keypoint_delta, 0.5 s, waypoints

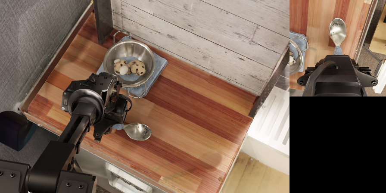R -66 810 280, -1 100 1, -27 0 -96, 21. Camera 864, 0 93 37, 100 0 0

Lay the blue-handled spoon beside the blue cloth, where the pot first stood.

R474521512495500479503499520
